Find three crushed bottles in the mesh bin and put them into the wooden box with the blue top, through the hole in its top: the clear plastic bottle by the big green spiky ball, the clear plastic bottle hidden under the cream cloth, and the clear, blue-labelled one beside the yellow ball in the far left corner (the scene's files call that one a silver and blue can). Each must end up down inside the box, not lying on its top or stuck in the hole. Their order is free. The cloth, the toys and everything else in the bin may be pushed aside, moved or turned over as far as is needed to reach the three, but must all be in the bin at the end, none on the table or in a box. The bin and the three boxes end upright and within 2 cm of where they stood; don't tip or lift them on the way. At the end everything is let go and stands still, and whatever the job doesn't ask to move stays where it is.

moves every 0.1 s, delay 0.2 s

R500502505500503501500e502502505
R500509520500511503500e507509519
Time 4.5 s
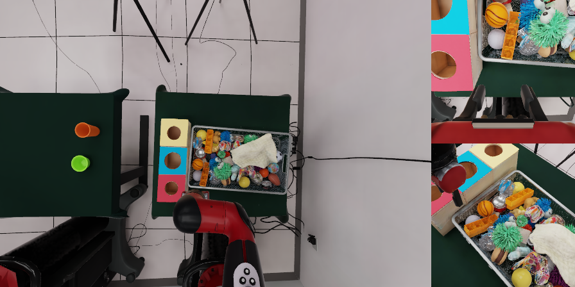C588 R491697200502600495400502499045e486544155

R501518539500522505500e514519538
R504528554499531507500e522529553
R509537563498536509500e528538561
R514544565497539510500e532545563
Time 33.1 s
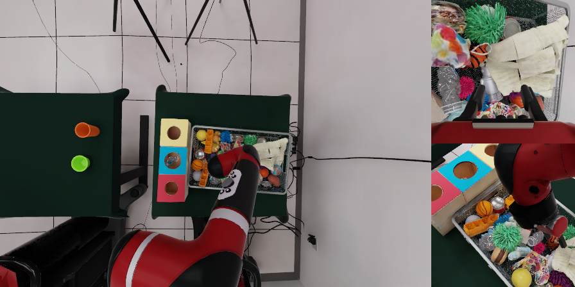C588 R551732236556583508417555509044e475589196

R495495491505499510500
R492496493507498511500
R495495491506499510500
R496495491505499509500
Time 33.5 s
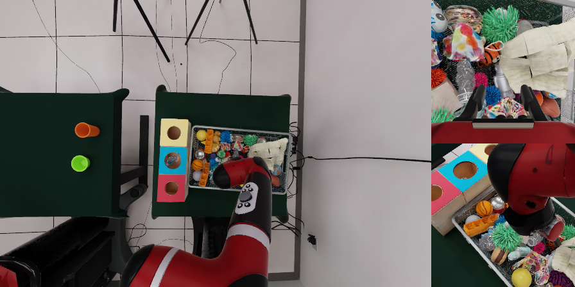C588 R546731233542589518409541510044e486580194

R495496493506499509500
R495496492506499509500
R497497493504499507500
R497497494504499507500
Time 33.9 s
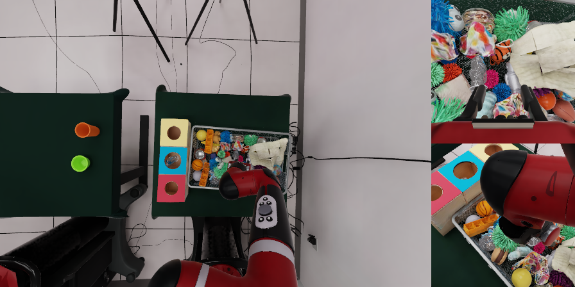C588 R543730231530592526405528511044e498572192

R496497496504499506500
R498497495503500506500
R498497496503499505500
R498498496503499505500
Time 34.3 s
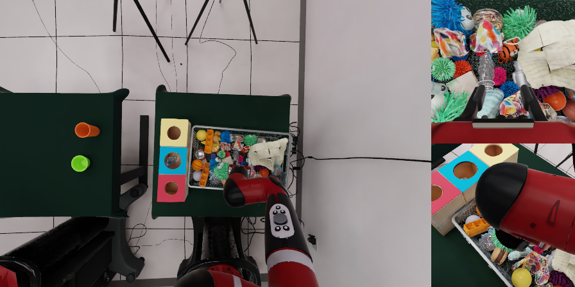C588 R541729229521593531402519510044e509568190

R498498496503500504500
R499498497503500503500
R499498497502499503500
R498499497502499503500
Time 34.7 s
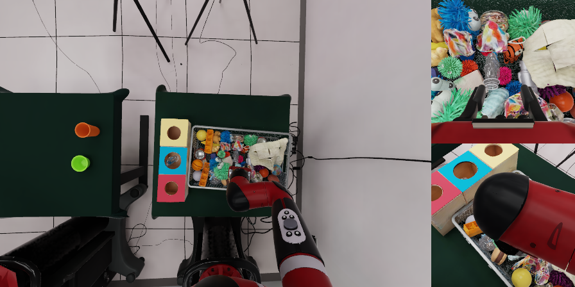C588 R540728228515592535401512510044e518566189

R499499498502500503500
R498499497501500503500
R498498498502499503500
R499498499502499502500
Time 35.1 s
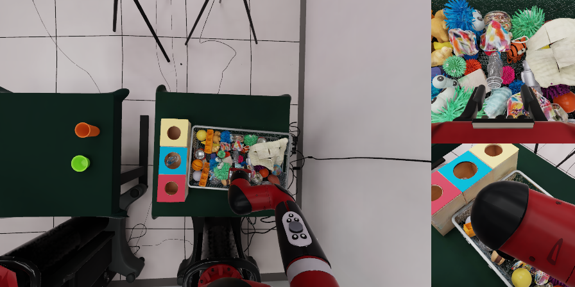C588 R539728227511592537401508509044e523566188

R499499498501499502500
R498499498502499503500
R498498498502500503500
R500498497501500502500
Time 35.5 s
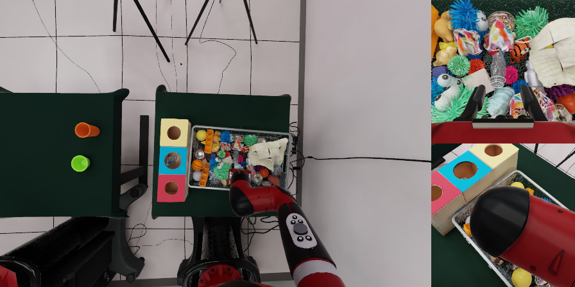C588 R538728227508592539400505508044e528565187

R498498498502499502500
R498499498502499502500
R498499497501499502500
hold
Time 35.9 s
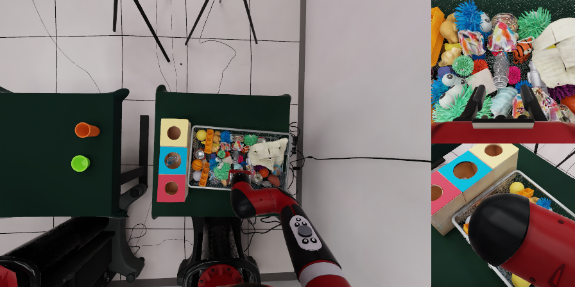C588 R537727226505591541400502508044e532565186

hold
hold
hold
hold
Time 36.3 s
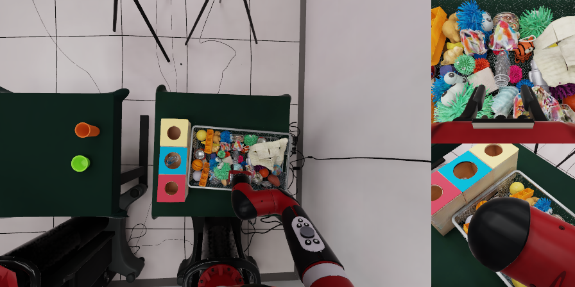C588 R537727226503591542400500507044e535565186

hold
R500504504500501501500
R501509508499502501500
R501513511
R500511509498501500500
R498511508498501500500
R498511511498501500500
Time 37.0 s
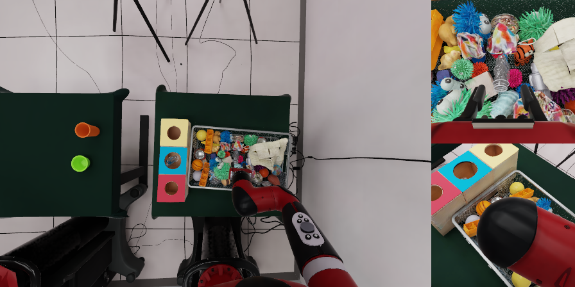C588 R538730228503591541400499509044e536567188

R498513511498502501500
R497511509
R497511509498501500500
R497512510497501500500
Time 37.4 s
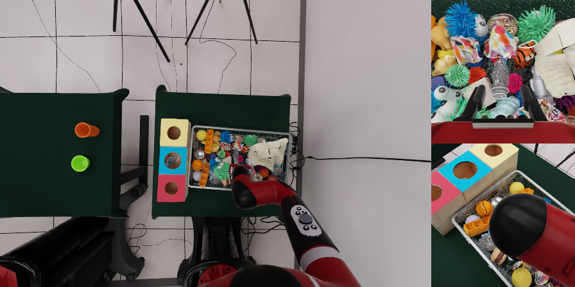C588 R538734232504592539401499511044e536571190

R497512512
R497511509498501500500
R497512508
R497513508499501500500
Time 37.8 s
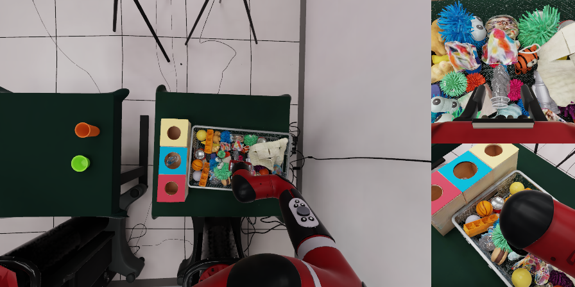C588 R539738235504593536401500513044e536575193

R497514506
R497515504498500501500
R497516504
R498510503
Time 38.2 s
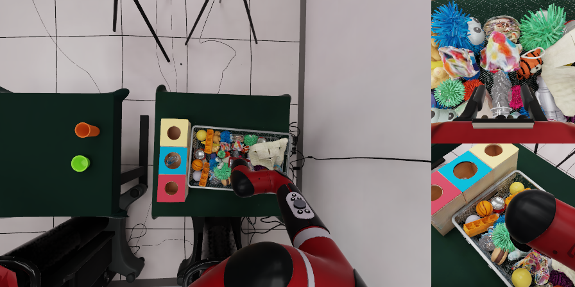C588 R539742238505594535401500514044e536579196

R500510502
R501513502
R500514501
R498512500
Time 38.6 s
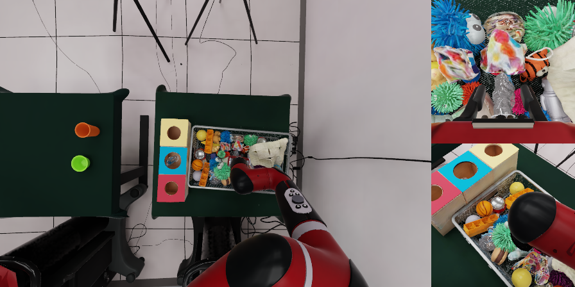C588 R538746239504594534401499514044e537583198

R497507501500500499494
R497504501500500499494
R497502501500499500488
R497501501500500500488
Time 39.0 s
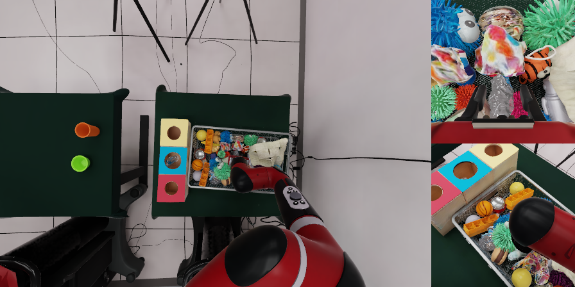C588 R539750239505594534401500515041e536586200

R499501500500500500488
R499501500500500500488
R498501500500500500488
R498501500500500500488
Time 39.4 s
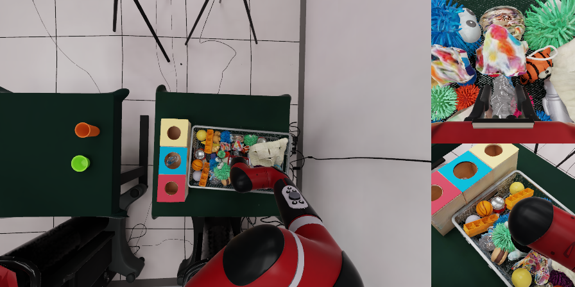C588 R539750239505594534401500514029e536586200

R498501500500500500494
R498501500500500500494
R498501500499500500494
R498501500499500500504
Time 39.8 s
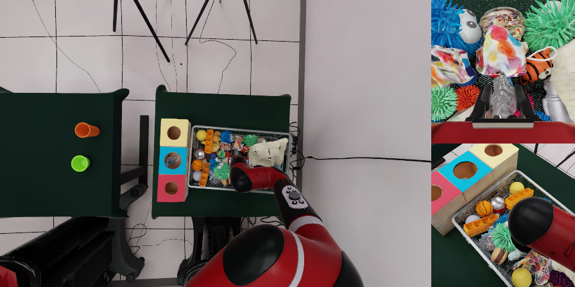C588 R539750239505594535401500515028e536586200

R498495499
R498489498
R498484499
R500484500
